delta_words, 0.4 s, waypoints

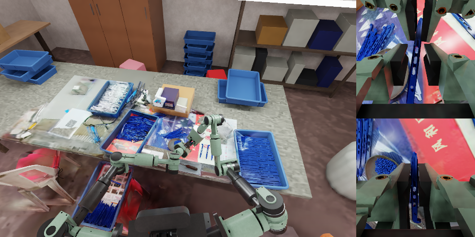R 61 1097 712, -27 95 16, 62 29 -73, 8. L 33 1091 684, 22 74 64, 71 32 -62, 19. Camera 1181, -2 76 66, 100 3 0

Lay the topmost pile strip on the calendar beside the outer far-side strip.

R right 0 tipaway 0 close 8 L left 2 up 5 near 4 tipaway 0 open 1
